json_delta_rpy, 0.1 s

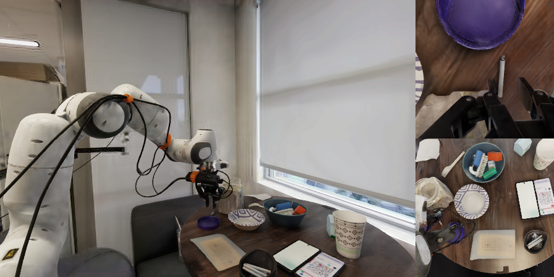R 568 243 50, 11 8 -99, -60 80 0, 32. Camera 163 -556 411, 44 90 -7, 90 -44 -2

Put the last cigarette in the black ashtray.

{}
